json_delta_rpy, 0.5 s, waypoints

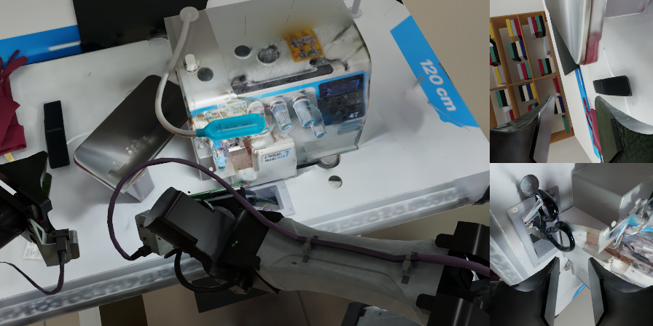R 264 -123 100, 69 -1 -72, 72 -4 69, 32. L 382 152 122, 60 -73 -32, -21 24 -95, 45. Camera -28 -64 779, 45 -13 -88, -27 -96 0

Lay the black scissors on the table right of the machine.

{"right": {"position": {"x": 20.1, "y": 4.7, "z": -14.0}, "rotation": {"roll": -0.2, "pitch": -2.0, "yaw": 1.2}}, "left": {"grip": 0.51}}
